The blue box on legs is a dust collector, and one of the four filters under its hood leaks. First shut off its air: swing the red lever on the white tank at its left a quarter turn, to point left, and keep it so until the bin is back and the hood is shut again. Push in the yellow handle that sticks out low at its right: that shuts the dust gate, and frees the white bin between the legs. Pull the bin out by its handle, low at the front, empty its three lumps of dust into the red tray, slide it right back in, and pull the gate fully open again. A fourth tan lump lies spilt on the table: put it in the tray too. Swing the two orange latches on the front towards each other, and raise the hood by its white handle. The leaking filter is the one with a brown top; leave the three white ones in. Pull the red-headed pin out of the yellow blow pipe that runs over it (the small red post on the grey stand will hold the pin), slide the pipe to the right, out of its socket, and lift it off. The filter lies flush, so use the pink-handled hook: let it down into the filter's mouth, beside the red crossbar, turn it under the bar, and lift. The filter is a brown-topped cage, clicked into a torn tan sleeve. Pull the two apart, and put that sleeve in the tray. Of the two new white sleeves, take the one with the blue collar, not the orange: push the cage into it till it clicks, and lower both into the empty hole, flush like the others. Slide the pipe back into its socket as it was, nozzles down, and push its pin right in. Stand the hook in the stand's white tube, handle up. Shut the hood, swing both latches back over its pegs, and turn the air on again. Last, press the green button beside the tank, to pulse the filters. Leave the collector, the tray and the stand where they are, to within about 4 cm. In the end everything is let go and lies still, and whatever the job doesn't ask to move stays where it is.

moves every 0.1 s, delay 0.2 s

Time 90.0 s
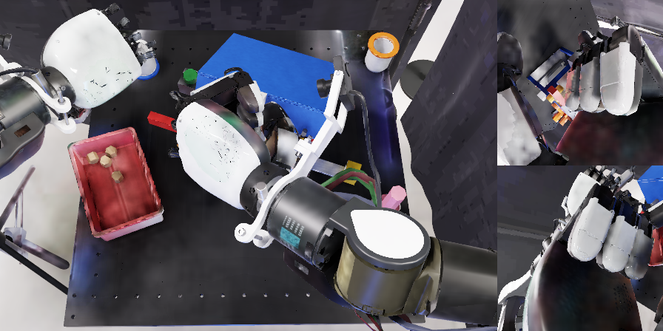C567 R507619322517579560595504469009 L457641346504593538568470567066

R513481536496503501494 L499509517509508508500
R513487536495502501494 L500511516507508508500
R513491536495501500494 L501511517507509508500
R513494536495502501495 L502511517507509508500
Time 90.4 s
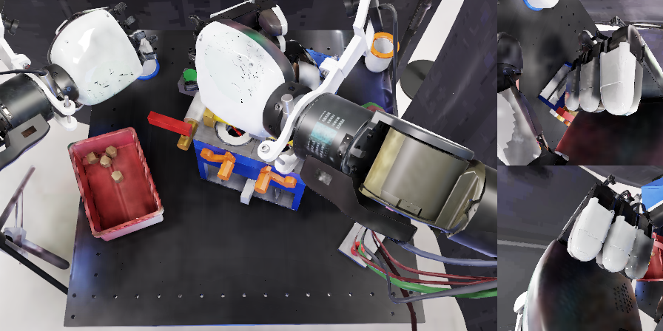C567 R511609334516580557595503468009 L456643353499588548577470557066

R512499535494502501495 L503512516507509508500
R513502537494501500495 L504513515506510508500
R512504535495501500495 L505514514505510508500
R511510534494501500495 L507516516506512510500
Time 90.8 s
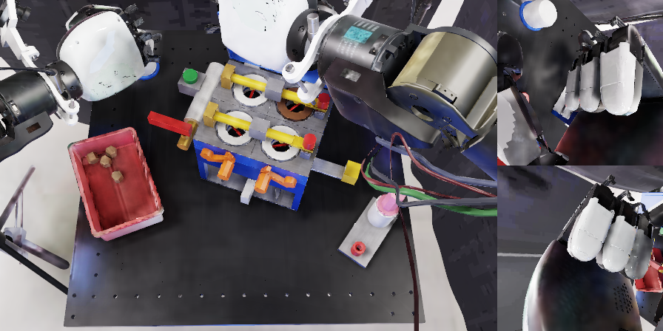C567 R516606348516583553594503467009 L456646360496582557585473545066

R510513532495501499495 L508518517505513510500
R507512522496501499495 L508515512503509507500
R502508509 L509514511503509508500
R499506502 L510514511503510508500
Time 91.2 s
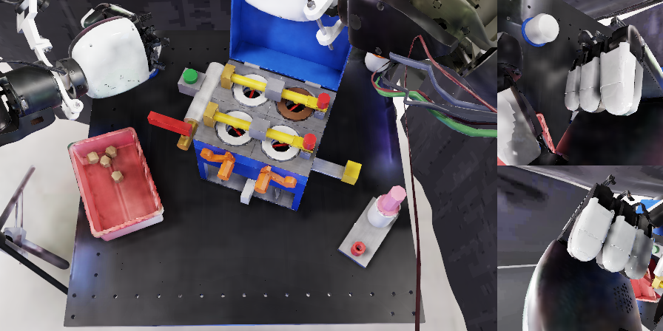C567 R521608360516586548594502465009 L457651366495578563593481531066

R498505499 L510513512503510508500
R498504499 L509512510501508507500
R498504498 L508510507501507506500
R498504498 L507509506501505505500
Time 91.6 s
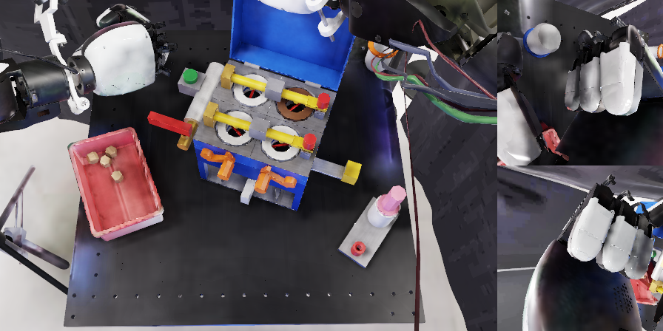C567 R522609362517587547594501465009 L459656371495575566598491518066

R498504499 L506507505500504504500
R499503499 L506506505500504504500
R498503498 L506506505501505504500
R499503498 L505506505500504503500
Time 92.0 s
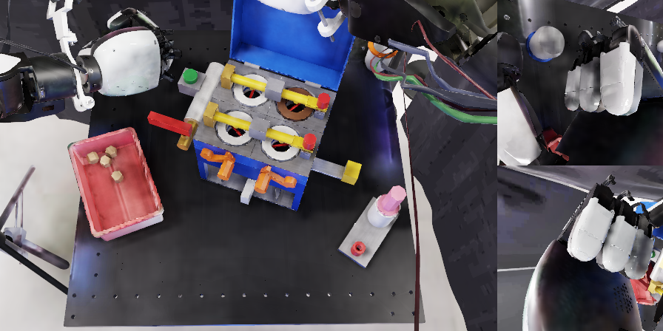C567 R522609363517586548594500465009 L460659372494574567599497513066

R499502498 L504505502500502502500
R499502498 L503502501
R499502498 L503501499
R499502499 L502501499
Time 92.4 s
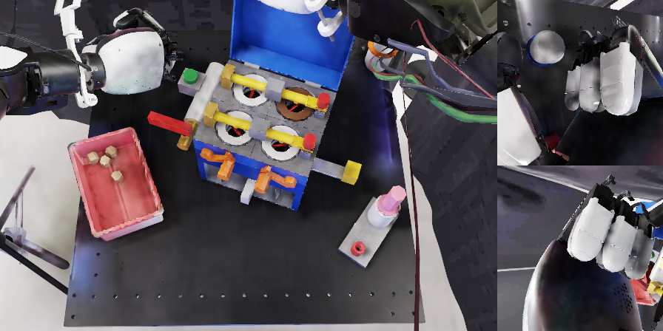C567 R522609363518586548594500465009 L461661374494574567600500510066

R499502499
R499502499
R499502499
R499501499
L500509500
R499501499 L500517500
L501520499
L501520498
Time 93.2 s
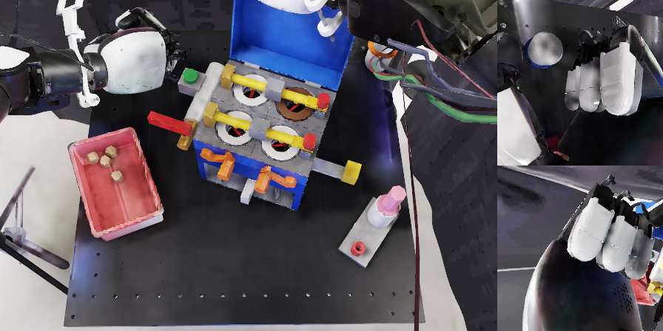C567 R522609363518586548594500465009 L462661375494573568600499509066

L502512499
L501509499
L500509499
L499511499
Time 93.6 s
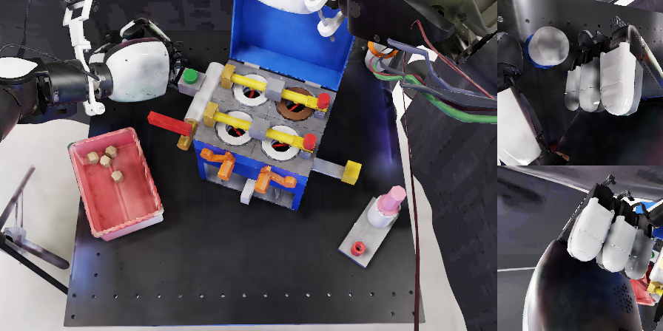C567 R522609363518586548594500465009 L462666374494573568600500509066

L500510499
L500510499
L500510499
L500508499
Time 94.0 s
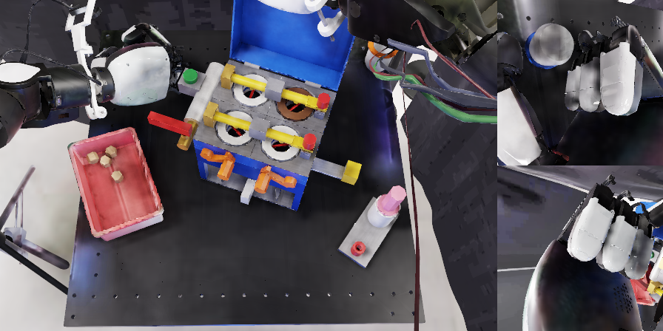C567 R522609363518586548594500465009 L462670374494573568600500509066

L500505499
L500502499
hold
hold
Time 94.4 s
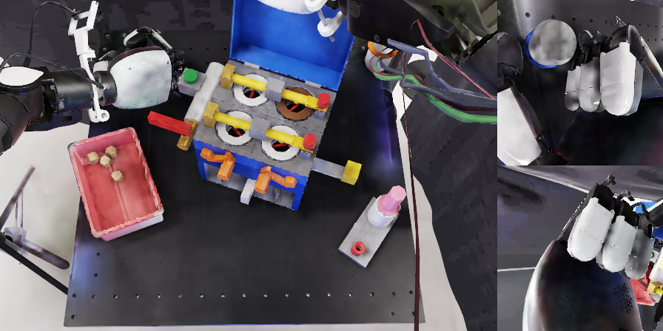C567 R522609363518586548594500465009 L462671374494573568600500509066

L498501499
hold
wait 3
L498500499500501500460
L496500499499501500460
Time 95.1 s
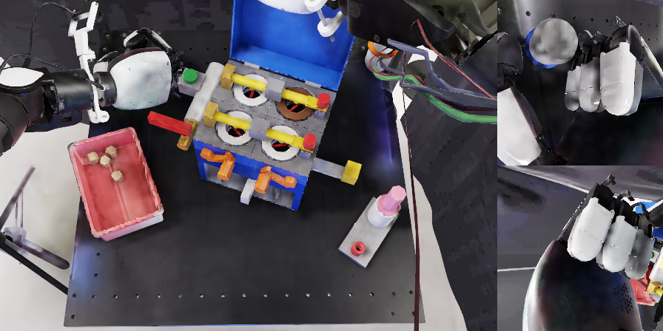C567 R522609363518586548594500465009 L462671374494573568600500509066

L496500499499500500460
L497499501500499500461
L499498501501500500465
L498496502500500500465
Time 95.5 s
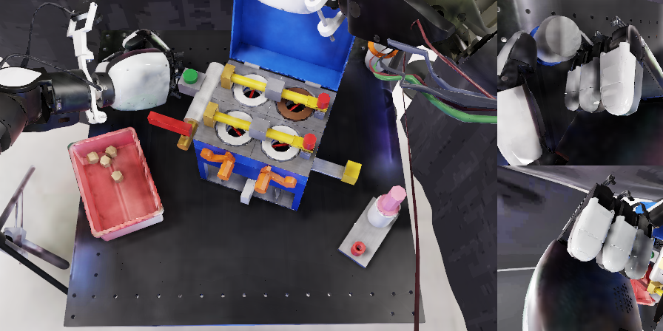C567 R522609363518586548594500465009 L462672374495574567600499508039

L500483501499499499465
L502469500
L499455494494496496490
L497447488488493492490
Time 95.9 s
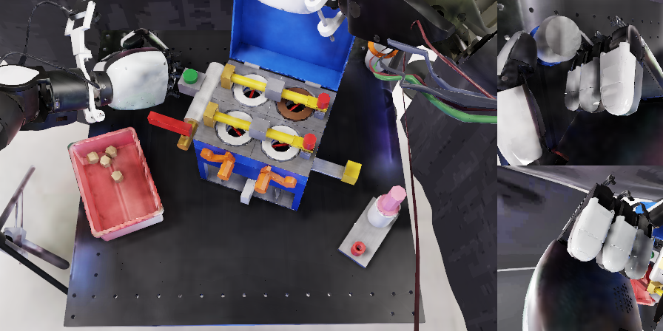C567 R522609363518586548594500465009 L462670373494575566600500509039

L493443484487493492490
L490443484488492492490
L490448478488492492490
L492453472488493492490
